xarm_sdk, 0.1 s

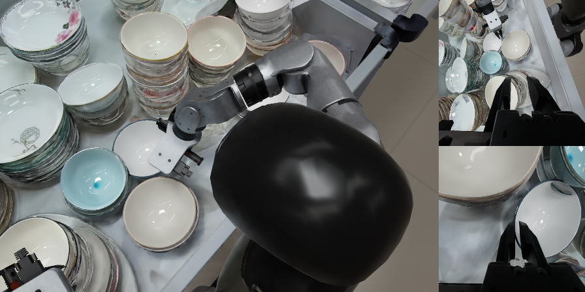R 290 -28 59, 15 40 -91, 95 20 24, 7. L 195 222 256, 14 -57 -81, -92 24 -32, 25. Camera 21 116 759, 28 -31 -91, -74 -67 0
right.set_servo_cartesian([289.9, -28.1, 59.4, 165.3, -20.5, 106.8])
right.set_gripper_position(70)
left.set_servo_cartesian([195.1, 221.8, 255.5, -158.3, -29.3, -115.4])
left.set_gripper_position(258)

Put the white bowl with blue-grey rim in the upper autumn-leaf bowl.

right.set_servo_cartesian([284.8, -34.9, 62.1, 165.7, -20.7, 106.7])
right.set_gripper_position(0)
left.set_servo_cartesian([195.2, 221.8, 255.6, -158.2, -29.2, -115.5])
left.set_gripper_position(267)
